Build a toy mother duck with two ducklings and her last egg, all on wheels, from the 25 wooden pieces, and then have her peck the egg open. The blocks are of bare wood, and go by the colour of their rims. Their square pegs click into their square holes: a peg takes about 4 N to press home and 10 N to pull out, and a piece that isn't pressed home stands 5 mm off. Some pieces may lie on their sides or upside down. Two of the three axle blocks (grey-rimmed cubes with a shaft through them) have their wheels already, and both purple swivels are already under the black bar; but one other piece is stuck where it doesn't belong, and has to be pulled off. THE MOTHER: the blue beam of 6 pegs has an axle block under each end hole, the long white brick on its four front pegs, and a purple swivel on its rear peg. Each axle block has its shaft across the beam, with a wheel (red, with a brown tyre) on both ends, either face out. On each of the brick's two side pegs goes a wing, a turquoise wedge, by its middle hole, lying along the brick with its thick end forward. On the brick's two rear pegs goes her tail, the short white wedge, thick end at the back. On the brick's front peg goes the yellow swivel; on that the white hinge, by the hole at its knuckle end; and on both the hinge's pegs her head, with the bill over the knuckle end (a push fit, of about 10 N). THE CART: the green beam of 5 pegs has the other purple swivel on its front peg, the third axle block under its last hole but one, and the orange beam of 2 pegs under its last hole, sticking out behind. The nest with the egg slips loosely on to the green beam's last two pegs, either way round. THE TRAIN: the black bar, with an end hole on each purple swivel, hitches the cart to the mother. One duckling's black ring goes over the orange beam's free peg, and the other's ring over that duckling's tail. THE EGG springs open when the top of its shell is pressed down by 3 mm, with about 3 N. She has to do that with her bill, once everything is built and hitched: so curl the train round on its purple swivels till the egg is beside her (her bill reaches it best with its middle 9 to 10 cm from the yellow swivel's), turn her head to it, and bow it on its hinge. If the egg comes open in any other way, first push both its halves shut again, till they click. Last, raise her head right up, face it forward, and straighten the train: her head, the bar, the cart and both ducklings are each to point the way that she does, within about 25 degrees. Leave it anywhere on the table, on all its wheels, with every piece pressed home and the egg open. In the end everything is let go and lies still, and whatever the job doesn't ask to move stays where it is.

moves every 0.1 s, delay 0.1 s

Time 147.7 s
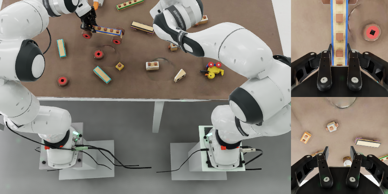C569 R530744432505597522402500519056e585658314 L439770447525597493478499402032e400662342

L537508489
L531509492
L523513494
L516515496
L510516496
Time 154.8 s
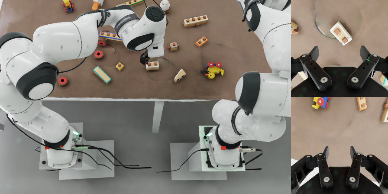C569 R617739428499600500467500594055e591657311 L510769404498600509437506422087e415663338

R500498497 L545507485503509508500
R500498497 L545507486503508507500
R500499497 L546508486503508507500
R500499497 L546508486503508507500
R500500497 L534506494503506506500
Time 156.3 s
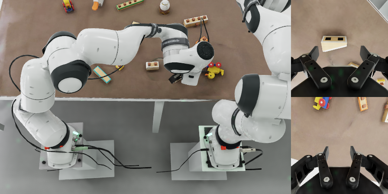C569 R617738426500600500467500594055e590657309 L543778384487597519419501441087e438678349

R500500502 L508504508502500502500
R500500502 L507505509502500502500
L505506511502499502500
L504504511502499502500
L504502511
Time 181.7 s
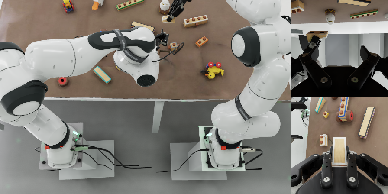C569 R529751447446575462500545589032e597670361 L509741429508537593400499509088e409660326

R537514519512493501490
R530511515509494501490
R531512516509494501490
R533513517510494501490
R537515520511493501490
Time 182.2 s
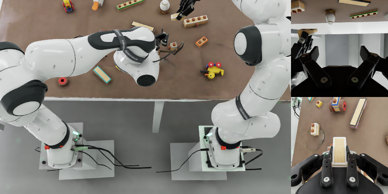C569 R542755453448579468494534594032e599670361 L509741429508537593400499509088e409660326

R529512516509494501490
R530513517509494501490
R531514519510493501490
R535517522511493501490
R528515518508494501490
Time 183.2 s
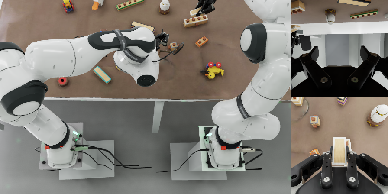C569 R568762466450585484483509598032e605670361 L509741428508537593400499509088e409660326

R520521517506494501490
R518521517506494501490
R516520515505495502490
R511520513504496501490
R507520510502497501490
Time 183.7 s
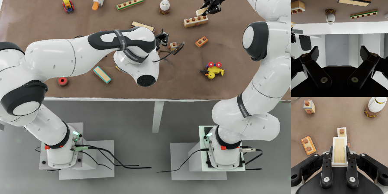C569 R576767471450586488479501598032e607672363 L509741428508537593400499509088e409660326

R503519508501497501490
R502518507501497501490
R502518507501497501490
R502514506501497501490
R501515505
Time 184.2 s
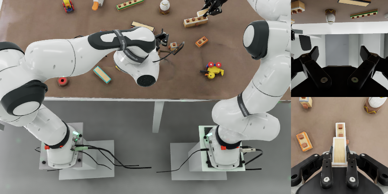C569 R578771472450586490479499598032e608673365 L509741428508537593400499509088e409660326

R500515504
R499514504
R499512504
R499510504
R499508505
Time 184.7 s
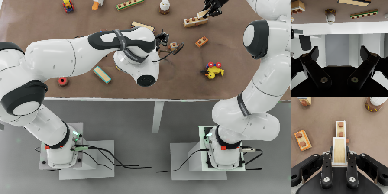C569 R578773472450586490478499598032e609674366 L509741428508537593400499509088e409660326

R499508504
R499507505
R499505505
R499502505
R499499505
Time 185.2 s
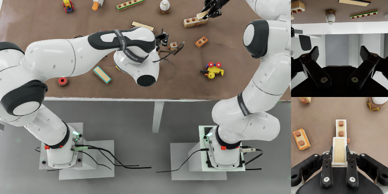C569 R578776472450586489477499597032e609675367 L509741428508537593400499509088e409660326

R499498503
R499498501
R499498499
R499499498
R500499498
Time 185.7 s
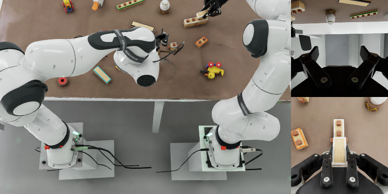C569 R578776474450586490476498597032e609675368 L509741428508537593400499509088e409660326

R501500498
R501500498
R501500498
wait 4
R499500500
R499501501500499499490
hold
R499502501
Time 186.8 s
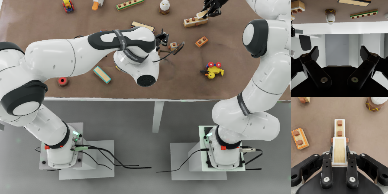C569 R578776473450586489476499597032e609675368 L509741428508537593400499509088e409660326

R499502501
R500502501
R500502501
R500502501
R500502501
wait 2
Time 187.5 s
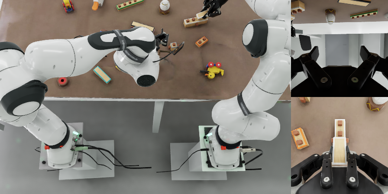C569 R578776473451586488475499597032e609676368 L509741428508537593400499509088e409660326

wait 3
R500501500
hold
hold
R500502500
hold
R500502500
hold
R500502501
hold
R500502501
R500502500
R500503500
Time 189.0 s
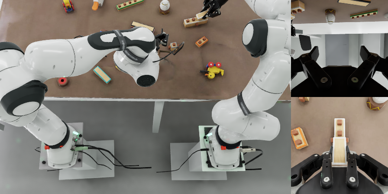C569 R578777473450586488475499597032e609676368 L509741428508537593400499509088e409660326

R500503500
R500504500
R500503499
R500503499
hold
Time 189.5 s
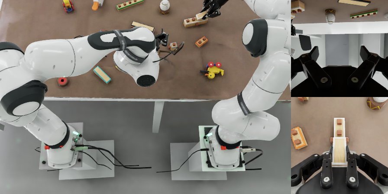C569 R578778474450586488475499597032e609676369 L509741428508537593400499509088e409660326

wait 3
R500503499
R500506498
R501508498499499500490
R501510497
R502511497
R502514496
R502516496
R503519496499499499490
R503521495
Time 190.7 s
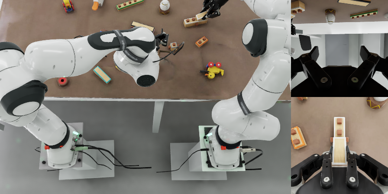C569 R578779474450586488476499597032e609677369 L509741428508537593400499509088e409660326

R503523495
R503522495
R503519495
R503519495
R503519495
R503519495
R503519495
R503519495
R503519495
R502509497 L497501499498500499470
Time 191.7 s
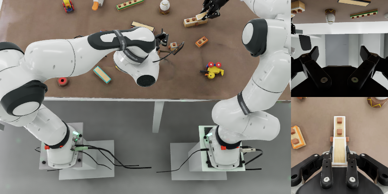C569 R578780474451586488476499597032e610677370 L509741428508537593400499509088e409660326

R500498500500500500490 L494503498497499499470
L487507495491497497473
L480511491486495494490
R500495500 L472515487480493492500
R500491500 L466515484477492492500
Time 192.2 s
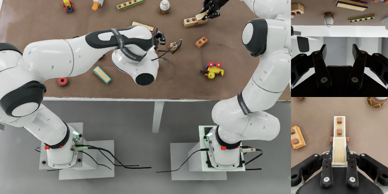C569 R578780474451586488476499597032e610677369 L506743428507542590400504506058e408660324

R500480500 L463515483475492492500
R500470500 L463514482475492491500
R494460496498501501490 L464514481475492490500
R487453490495502501490 L465515481475492490500
R474456484492503502490 L468515481476493490500
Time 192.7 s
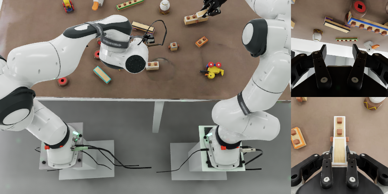C569 R577775475451586489476499597032e609676369 L492750423501566575401514490058e400659318

R464461480489504503490 L472514481477494491500
R464471481490504503490 L480510483481497492500
R460476481489505504490 L484509483483498492500
R458479480488506505490 L486509484483498491500
R455478479487507506490 L486509483483497491500
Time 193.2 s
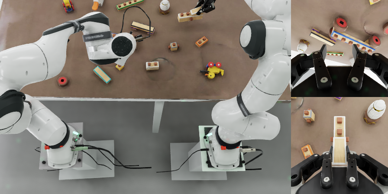C569 R566766470450585482481509598032e606674367 L481755419500582558405518475058e394659314

R452477478486507507490 L485509484482497491500
R451476478486507507490 L484508484482497491500
R452476478486507507490 L484508484483497491500
R452476479486507507490 L483508483483497492500
R451476479485507507490 L483507482482497492500
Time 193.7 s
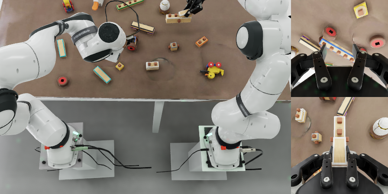C569 R550762464445579474488524596032e603674367 L473760416504591541409520464058e389659313

R452476479486507507490 L483507482482497492500
R451476480485507507490 L483506483482497491500
R451477480485507507490 L484506483482497490500
R452477480485507507490 L485506483482497490500
R451478481485507508490 L485506482482497490500
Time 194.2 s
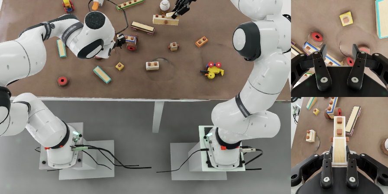C569 R533758457440573467495538592032e600674367 L463764412508597523414518453058e384660313

R451478481485507508490 L486505482482497490500
R452479481485506508490 L487505483482497489500
R451480481485506508490 L488504484482497489500
R451480480484507508490 L488504484483497488500
R451480481484507507490 L489504485483497488500
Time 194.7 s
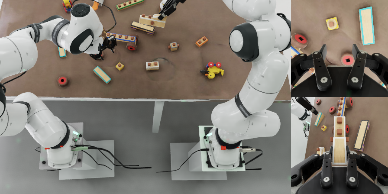C569 R516753451434564462501552586032e597675368 L454769407514599504420513442058e380660314

R452480481485507507490 L489503485483496488500
R451480482485507507490 L489503485483496488500
R452480483485507507490 L490502486484496488500
R451481484485508507490 L491503488484496487500
R451481484486508507490 L491504489484496487500
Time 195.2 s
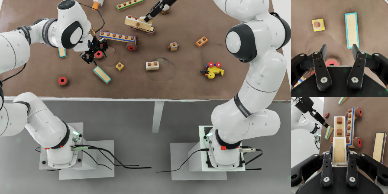C569 R500749444428554456504566575032e593675369 L446773402521597486426506433058e377661316

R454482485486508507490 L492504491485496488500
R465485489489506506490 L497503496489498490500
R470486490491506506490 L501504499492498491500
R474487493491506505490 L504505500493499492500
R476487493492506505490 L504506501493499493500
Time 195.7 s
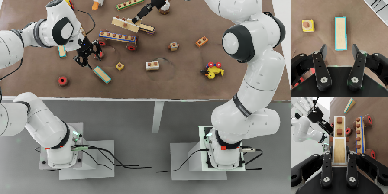C569 R486746439424546455506574566032e591676369 L440775398530592473430502428058e375661317

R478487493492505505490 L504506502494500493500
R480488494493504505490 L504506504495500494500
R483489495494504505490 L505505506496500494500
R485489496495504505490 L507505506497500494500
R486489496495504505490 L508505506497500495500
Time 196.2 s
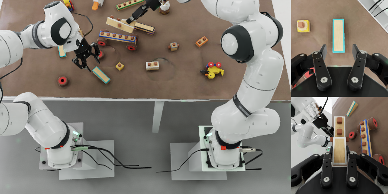C569 R480744437422543455507578562032e589677369 L439777396532589469432500427058e376661318

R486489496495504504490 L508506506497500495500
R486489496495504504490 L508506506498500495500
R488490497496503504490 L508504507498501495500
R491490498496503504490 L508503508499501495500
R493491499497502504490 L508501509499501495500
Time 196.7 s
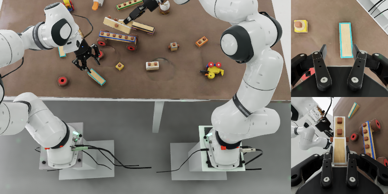C569 R477744436421541455507580560032e589677369 L439778395533589467432498427058e376661319

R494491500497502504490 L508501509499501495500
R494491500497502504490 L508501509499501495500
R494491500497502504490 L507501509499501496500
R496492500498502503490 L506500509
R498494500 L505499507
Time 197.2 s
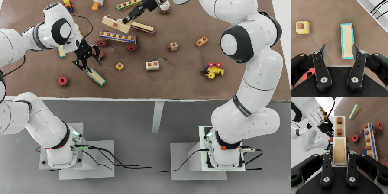C569 R476742436419538455506581558032e589677370 L440779396536587466432500427058e378661320

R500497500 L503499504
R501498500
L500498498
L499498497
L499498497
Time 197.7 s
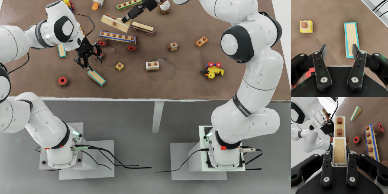C569 R475741436418537456506582557032e589677370 L441779398536587466431500427058e380660323

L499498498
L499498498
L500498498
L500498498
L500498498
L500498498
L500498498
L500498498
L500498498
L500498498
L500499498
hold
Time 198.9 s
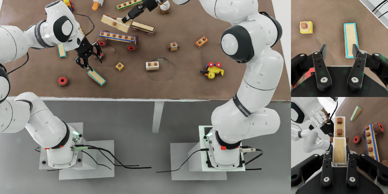C569 R475741436418537456506582557032e589677369 L441778397536587466431500427058e379660323

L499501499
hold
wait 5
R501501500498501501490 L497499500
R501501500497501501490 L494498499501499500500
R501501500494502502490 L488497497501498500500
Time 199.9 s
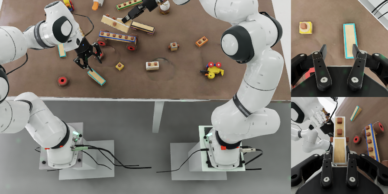C569 R475741436418537456506582557032e589676369 L441778397537586466432500427058e379660322

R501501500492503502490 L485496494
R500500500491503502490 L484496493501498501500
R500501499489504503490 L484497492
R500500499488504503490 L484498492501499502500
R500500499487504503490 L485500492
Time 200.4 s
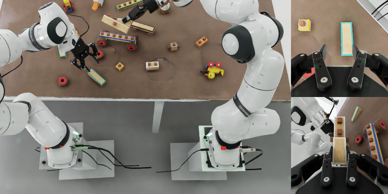C569 R476742436416532457507587550032e590676369 L437777396540586468434502425058e376661319

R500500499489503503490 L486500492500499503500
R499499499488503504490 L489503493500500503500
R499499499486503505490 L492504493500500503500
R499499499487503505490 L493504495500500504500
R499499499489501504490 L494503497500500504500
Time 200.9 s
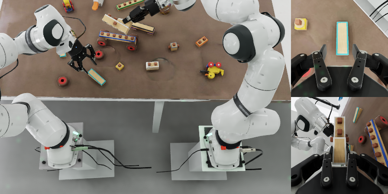C569 R476743435412524459508592538032e591676369 L435778394541585468436502424058e374662316

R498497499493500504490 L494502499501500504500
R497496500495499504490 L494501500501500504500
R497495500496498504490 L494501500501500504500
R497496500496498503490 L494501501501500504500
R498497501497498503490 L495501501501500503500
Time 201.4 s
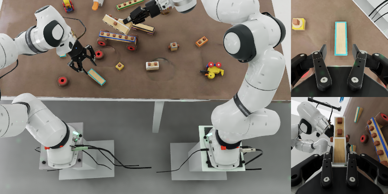C569 R476743435411521459508594532032e592677370 L434778393540586467435501424058e374662316

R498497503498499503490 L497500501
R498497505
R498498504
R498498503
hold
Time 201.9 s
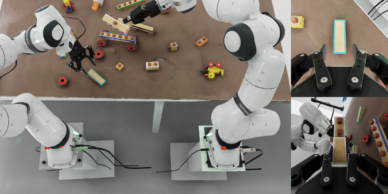C569 R476742435411517458504595530032e592678372 L433778393538587468435501424058e373662315

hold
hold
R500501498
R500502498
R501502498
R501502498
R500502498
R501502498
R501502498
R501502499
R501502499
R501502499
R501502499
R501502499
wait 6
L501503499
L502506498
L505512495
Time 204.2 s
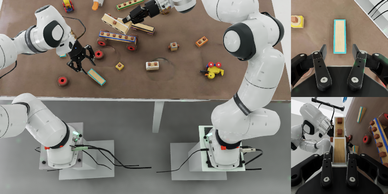C569 R476742435411517458504595530032e592679372 L433778393538587468435501424058e373662315

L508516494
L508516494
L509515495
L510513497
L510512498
